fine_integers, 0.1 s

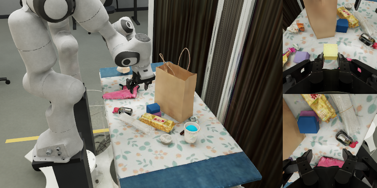R 375 -40 163, -1 25 -97, -98 -22 -4, 70. L 433 190 168, 23 -59 -77, -93 -37 0, 30. Camera 200 -1069 818, 15 82 -55, 98 -18 0
37481,-3994,16325,-22975,18345,2508,7041,43339,19018,16795,21855,-14849,7861,2974

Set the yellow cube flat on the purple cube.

38550,-7677,13747,-25073,16615,1961,7053,43881,20101,15714,24148,-12382,8678,0
